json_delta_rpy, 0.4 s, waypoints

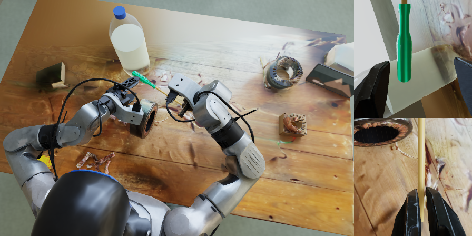R 323 -96 168, 14 41 -90, 92 -39 -4, 6. L 353 59 179, 78 -39 -49, -41 28 -87, 56. Camera 85 -111 797, 30 5 -95, 16 -99 0

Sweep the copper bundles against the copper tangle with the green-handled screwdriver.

{"right": {"rotation": {"roll": 0.0, "pitch": 0.1, "yaw": 0.0}, "grip": 0.00}, "left": {"position": {"x": 18.0, "y": -8.4, "z": 5.3}, "rotation": {"roll": 0.0, "pitch": -2.4, "yaw": -0.4}, "grip": 0.71}}
